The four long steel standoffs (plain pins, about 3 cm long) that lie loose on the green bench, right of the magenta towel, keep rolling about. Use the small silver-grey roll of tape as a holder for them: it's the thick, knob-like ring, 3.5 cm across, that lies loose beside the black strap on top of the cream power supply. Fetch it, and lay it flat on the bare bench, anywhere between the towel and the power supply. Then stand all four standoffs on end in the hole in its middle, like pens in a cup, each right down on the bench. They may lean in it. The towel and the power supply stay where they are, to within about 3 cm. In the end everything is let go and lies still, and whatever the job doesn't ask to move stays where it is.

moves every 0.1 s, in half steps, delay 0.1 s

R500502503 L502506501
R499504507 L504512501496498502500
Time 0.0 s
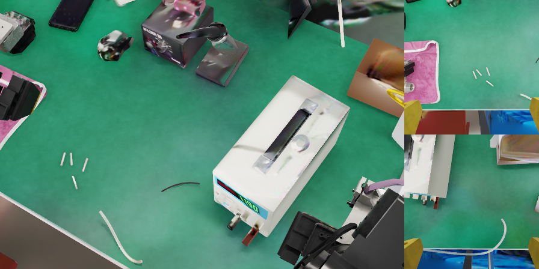C561 R548661294524587543587499452094 L426661359523587543588501452094

R499510517 L507530504492494504500
R499516526 L513544506488492505500
R497526544499502502466 L519574511479486509472
R499532557499502502466 L526590516477482512472
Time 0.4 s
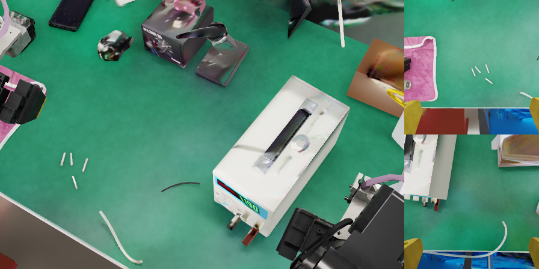C561 R547662297524587543588499453079 L428667359520590538588500453081

R500538571499504502482 L530608520473476514486
R502540578 L530616523470472514500
R503542586503506500500 L532626524468470513500
R502542591503508500500 L533634526470468511500
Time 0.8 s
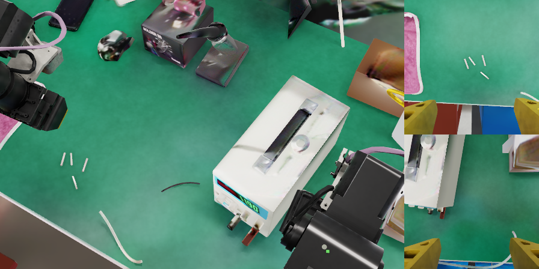C561 R546669309522588542589499455061 L434686361510597521592500461067

R504542592503508500500 L534642521471470510500
R504542595503508500500 L534646521475470508500
R505538590504508498500 L531640519481472505500
R505530588505506497500 L530632517483476501500
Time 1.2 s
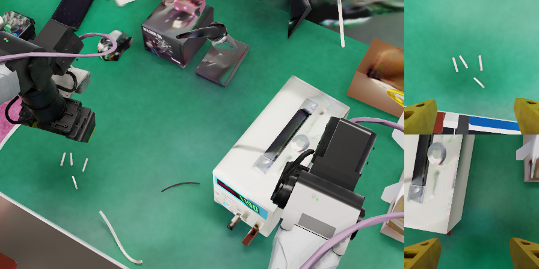C561 R545678323521589540589500454061 L439711363501600505596500472067

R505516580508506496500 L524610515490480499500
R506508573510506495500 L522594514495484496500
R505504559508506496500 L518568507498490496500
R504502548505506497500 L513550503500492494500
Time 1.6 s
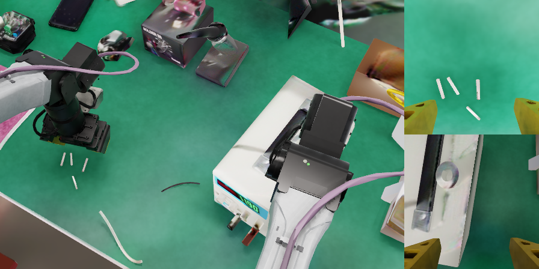C561 R544683333522589541589500454061 L441727365500600502598500479067

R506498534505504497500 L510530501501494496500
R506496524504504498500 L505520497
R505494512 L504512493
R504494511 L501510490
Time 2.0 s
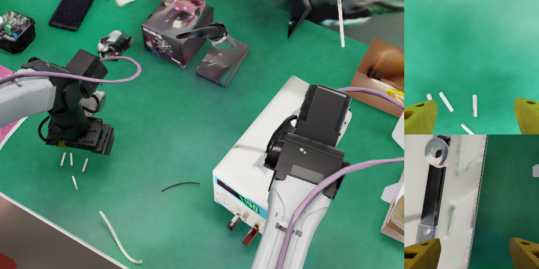C561 R545684337522588542588500453061 L442730367502600504598499481067

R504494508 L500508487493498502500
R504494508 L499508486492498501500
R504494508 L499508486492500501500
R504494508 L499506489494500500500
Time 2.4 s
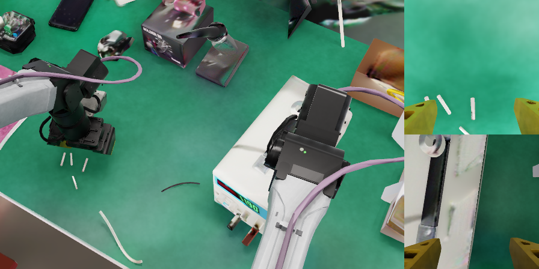C561 R545684337522588542588500453061 L443731367503600504598498481067

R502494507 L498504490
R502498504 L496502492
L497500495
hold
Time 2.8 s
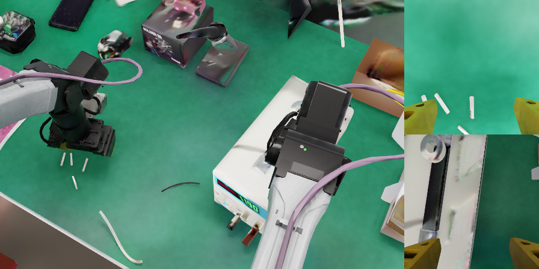C561 R545683338523588542588500452061 L443731366503600502598498481067

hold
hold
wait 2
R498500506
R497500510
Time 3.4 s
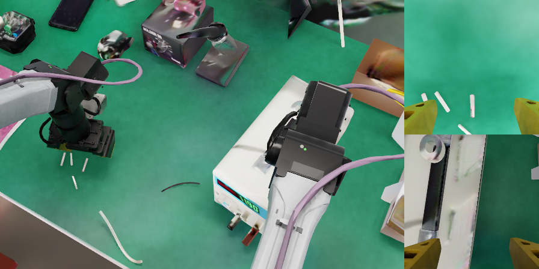C561 R545683338523588542588500452061 L442731365502600502598498481067

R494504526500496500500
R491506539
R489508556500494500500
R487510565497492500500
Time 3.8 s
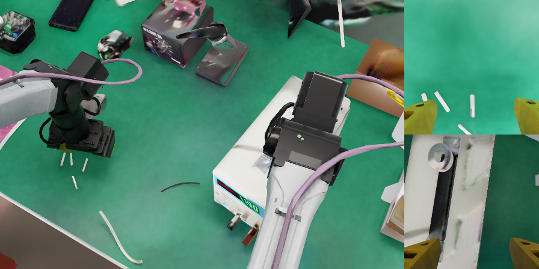C561 R544683345523587544589500454061 L442731365502600502598498481067

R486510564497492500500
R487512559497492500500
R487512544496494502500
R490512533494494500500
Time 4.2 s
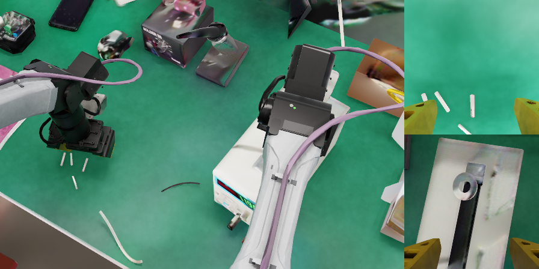C561 R542684357521586546591500458061 L442731365502600502598498481067

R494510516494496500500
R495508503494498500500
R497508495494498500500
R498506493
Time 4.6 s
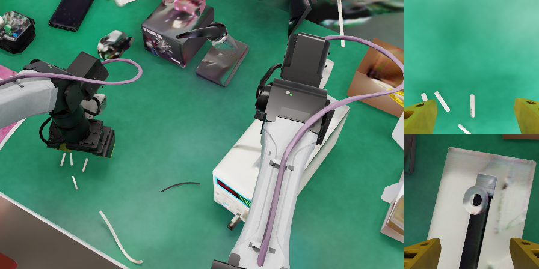C561 R542685360521587546591500459061 L442731365502600502598498481067

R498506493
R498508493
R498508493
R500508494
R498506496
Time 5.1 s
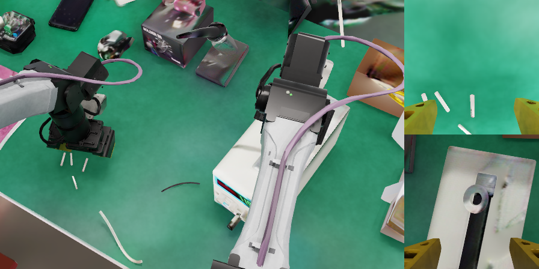C561 R541685360520587545591500459061 L442731365502600502598498481067

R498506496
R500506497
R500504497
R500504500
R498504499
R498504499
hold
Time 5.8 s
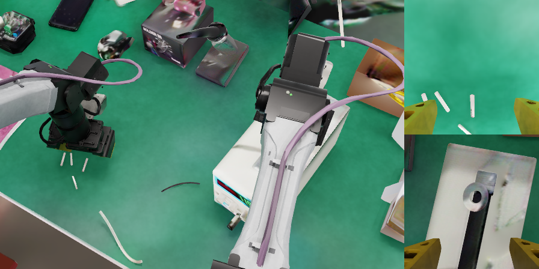C561 R541685359520587544591500459061 L442731365502600502598498481067

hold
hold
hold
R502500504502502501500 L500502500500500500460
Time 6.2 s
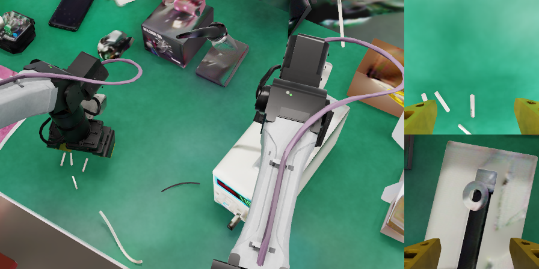C561 R541686359520588544591499459061 L442731365502600502598498481067

R502500507503504500500 L500502500499500502460
R506502515507510498500 L500506497497500503473
R509504523511516496500 L498510496495500503493
R513506532515522494500 L498514493495500503500
